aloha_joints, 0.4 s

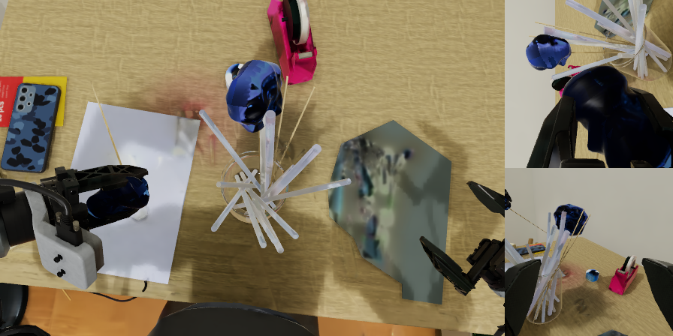R joints 7 -44 -47 -14 59 13 77, 212 -227 269, 58 81 10, 81 -59 7, 82. L joints 6 72 55 -38 -39 6 -74, 197 138 277, 42 -77 -49, -68 9 -73, 35. Camera 149 19 701, 20 -1 -98, 12 -99 4
[0.100, 1.261, 0.963, -0.672, -0.679, 0.106, -1.286, 0.43, 0.128, -0.775, -0.812, -0.249, 1.032, 0.232, 1.343, 1.00]

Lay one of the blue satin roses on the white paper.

[0.162, 1.268, 0.884, -0.638, -0.531, -0.061, -1.262, 0.00, 0.128, -0.775, -0.812, -0.249, 1.032, 0.232, 1.343, 1.00]
